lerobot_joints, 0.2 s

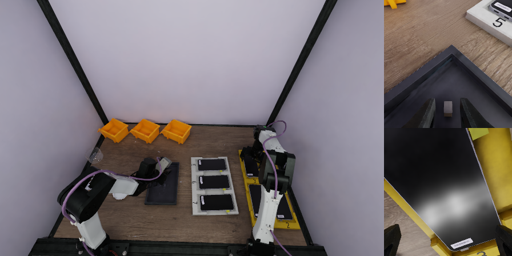R joints -11 132 111 -73 -1 18, 421 -385 46, -7 2 -100, -48 -88 2, 87. L joints -28 105 38 31 11 7, 372 83 34, 62 -52 -59, -65 -76 -1, 22. Camera -83 -48 859, 69 0 -73, 2 -100 1
{"right_j1.pos": -10.8, "right_j2.pos": 132.0, "right_j3.pos": 110.9, "right_j4.pos": -72.8, "right_j5.pos": -0.6, "right_j6.pos": 17.5, "right_grip.pos": 100, "left_j1.pos": -27.8, "left_j2.pos": 105.3, "left_j3.pos": 38.4, "left_j4.pos": 30.8, "left_j5.pos": 10.7, "left_j6.pos": 7.4, "left_grip.pos": 25}

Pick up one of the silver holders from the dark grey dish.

{"right_j1.pos": -6.5, "right_j2.pos": 128.2, "right_j3.pos": 108.5, "right_j4.pos": -70.3, "right_j5.pos": -1.4, "right_j6.pos": 33.5, "right_grip.pos": 100, "left_j1.pos": -27.6, "left_j2.pos": 106.6, "left_j3.pos": 38.4, "left_j4.pos": 31.1, "left_j5.pos": 10.9, "left_j6.pos": 7.6, "left_grip.pos": 25}
